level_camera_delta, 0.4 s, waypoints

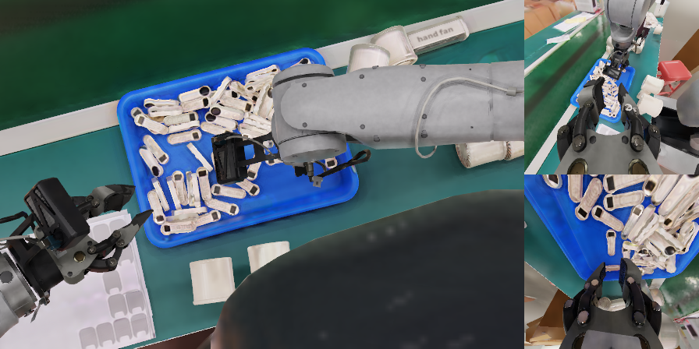R 51 964 201, -1 100 4, -15 -4 99, 24. L -149 767 91, 77 30 57, 60 0 -80, 21. Camera 1022, 0 99 17, 100 0 0

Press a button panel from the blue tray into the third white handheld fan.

R500515498500500500499 L500500500500500500501
